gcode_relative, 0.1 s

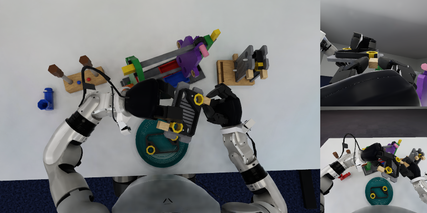R 268 -115 186, 13 82 56, 96 -24 13, 17, tips -12 69 124, -12 95 121, -48 41 56. L 222 -30 220, -24 -76 -61, -19 -58 79, 22, tips 8 61 123, 9 90 129, 47 35 55. Camera 155 15 692, 20 -1 -98, -3 -100 1

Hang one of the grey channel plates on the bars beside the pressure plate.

T1 G91 G1 X-0.2 Y0.4 Z-0.5 A0.0 B0.0 C0.0 S0.0
T2 G91 G1 X0.3 Y-0.1 Z-0.3 A0.4 B0.0 C0.1 S46.1
